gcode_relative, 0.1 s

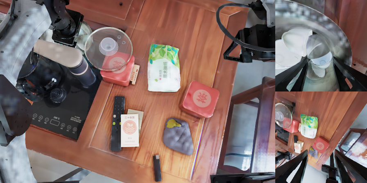R 346 -227 229, 17 26 -95, 9 -97 -25, 68. L 525 228 46, 27 2 -96, 92 -30 25, 62. Camera 163 30 626, 25 -3 -97, -4 -100 2

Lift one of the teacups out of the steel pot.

T2 G91 G1 X0.5 Y0.0 Z-2.6 A0.0 B0.0 C0.0 S62.7
